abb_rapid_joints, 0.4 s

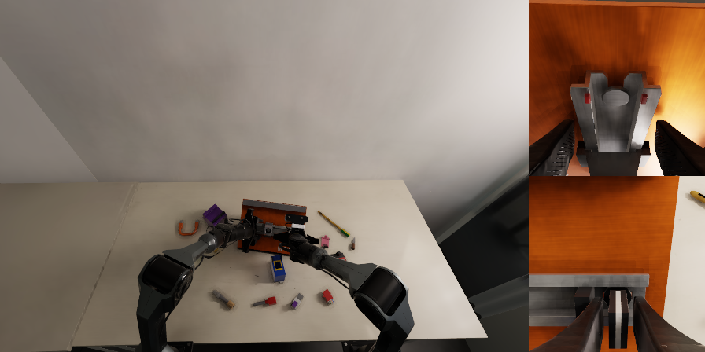R joints 43 107 -62 -56 35 91, 391 -109 94, 63 -9 -77, -14 -99 1, 23. L joints -24 114 -64 -90 19 -14, 420 36 86, 49 -56 -67, 76 -10 64, 59. Camera -52 34 926, 67 -2 -74, -1 -100 2
T_ROB_R: MoveAbsJ [42.6,107.5,-62.4,-55.6,34.7,90.6], vmax, fine, tool0;
T_ROB_R: g_MoveTo 23.1;
T_ROB_L: MoveAbsJ [-24.1,114.0,-64.3,-89.9,18.8,-14.4], vmax, fine, tool0;
T_ROB_L: g_MoveTo 59.4;

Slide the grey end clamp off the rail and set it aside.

T_ROB_R: g_MoveTo 23.6;
T_ROB_L: MoveAbsJ [-24.3,114.1,-64.5,-89.7,19.0,-14.5], vmax, fine, tool0;
T_ROB_L: g_MoveTo 77.5;
